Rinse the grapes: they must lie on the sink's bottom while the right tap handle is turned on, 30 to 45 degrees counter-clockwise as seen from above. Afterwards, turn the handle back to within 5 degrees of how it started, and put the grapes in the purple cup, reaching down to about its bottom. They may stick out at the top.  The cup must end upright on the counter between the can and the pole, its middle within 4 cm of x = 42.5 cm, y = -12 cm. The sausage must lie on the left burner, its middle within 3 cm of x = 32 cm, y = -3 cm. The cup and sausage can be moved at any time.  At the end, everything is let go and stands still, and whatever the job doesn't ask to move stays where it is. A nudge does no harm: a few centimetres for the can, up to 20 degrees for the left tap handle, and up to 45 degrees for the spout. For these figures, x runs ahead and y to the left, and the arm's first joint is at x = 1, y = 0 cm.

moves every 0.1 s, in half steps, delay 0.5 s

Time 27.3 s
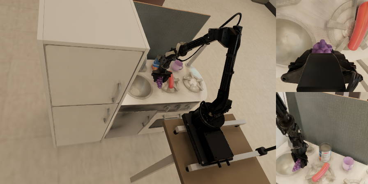C551 R582663394513599496401513493038

R482506505496536507490
R485504502496538507490
R486506501495538506490
R484508499495538506490
R486508501496538504490
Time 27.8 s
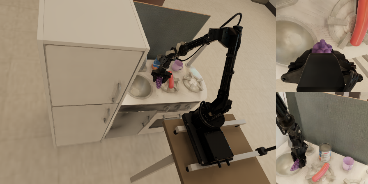C551 R579663393508599492401509509038

R485508502496536504490
R482508505496536507490
R485510502496538507490
R487508502495538506490
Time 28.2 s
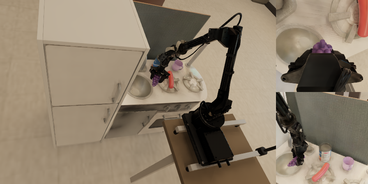C551 R576663393500599488407504535038

R490510496496536504490
R494514492497536506490
R494514495497538506490
R494512495493538505490
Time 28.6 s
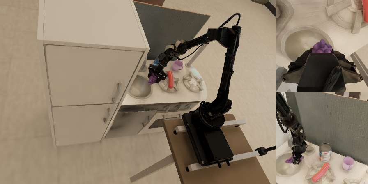C551 R573663393492599486419502559038

R491514498495538506490
R493514499496538504490
R480534495497522500490
R466552496499508499490
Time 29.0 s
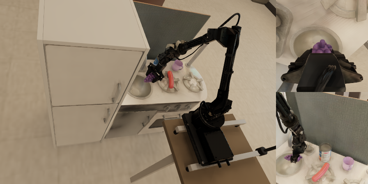C551 R570663394483598488434498575038

R468568490
R474566490
R487550491
R491542492
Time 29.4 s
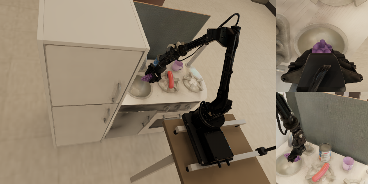C551 R568665394475596490457498590038

R490538496
R491538495
R493532493
R494526495
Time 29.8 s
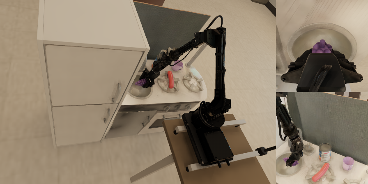C551 R564675392476596489460501592038

R493522496
R494522497
R494522497
R496524496
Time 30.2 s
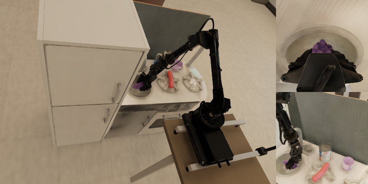C551 R562682391475596488460501592038

R496520496
R497514497501498499514
R499508499501498499514
R499506499501500499512
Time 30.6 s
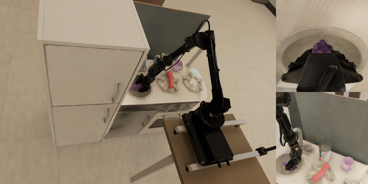C551 R561684391475596489460501592038

R497508497
R499508499
R497506500
hold
